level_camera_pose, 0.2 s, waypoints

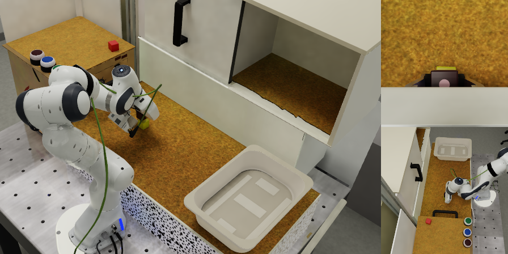R -128 1181 1439, 23 93 28, 76 1 -65, 35. Camera 1258, 4 65 75, 100 -6 0
R468795610523593528576501435035

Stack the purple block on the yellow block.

R469797610524593528574501433000
